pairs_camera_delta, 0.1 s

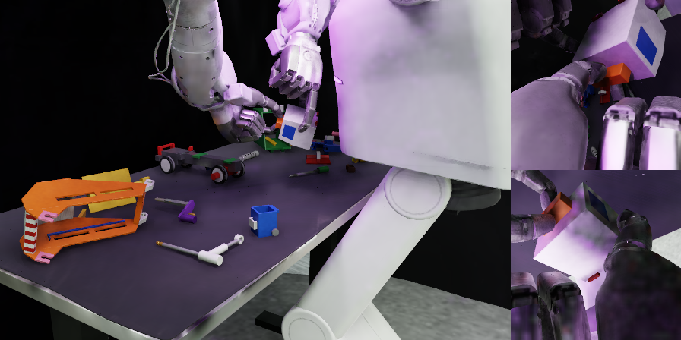R 88 -121 1031, -19 81 55, 16 -53 83, 89, tips -52 -44 202, -52 -148 200, -18 -75 99, 1 -78 91, 19 -87 80. L 52 -109 1045, 96 10 24, -22 82 52, 12, tips -39 85 193, -39 105 194, -17 75 101, 3 76 93, 21 82 84. Camera 338, 0 -97 -26

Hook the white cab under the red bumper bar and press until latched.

R: position x=-1 y=+2 z=+3 rotation rx=+0.2 ry=-0.1 rz=+0.1 grip=+2 thumb thumb_x=+0 thumb_y=-1 thumb_z=+0 index index_x=+0 index_y=+0 index_z=+0 | L: position x=+0 y=+0 z=+0 rotation rx=-0.1 ry=+0.0 rz=+0.1 grip=-12 thumb thumb_x=+0 thumb_y=+0 thumb_z=+0
